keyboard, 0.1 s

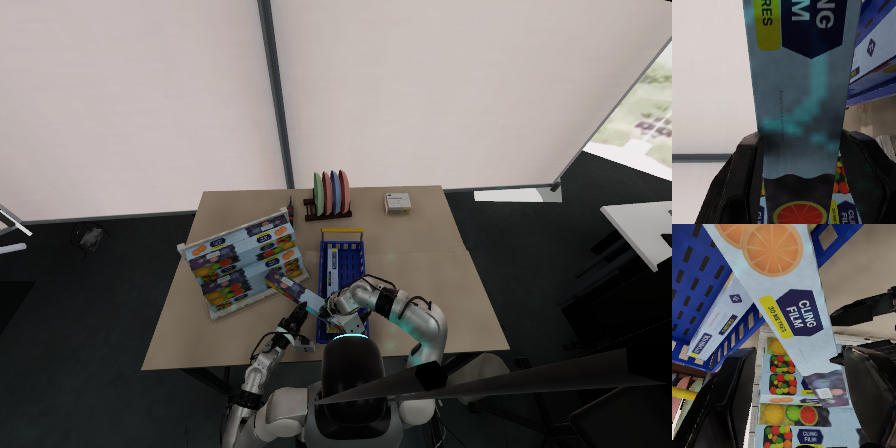R -3 799 330, -22 93 31, -80 1 -60, 48. L -79 864 355, 53 2 85, 0 100 -2, 39. Camera 1020, 1 79 62, 100 -2 0

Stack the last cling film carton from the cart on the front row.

R> d1 r1 w3 e3 L> a9 w2 q4 x13
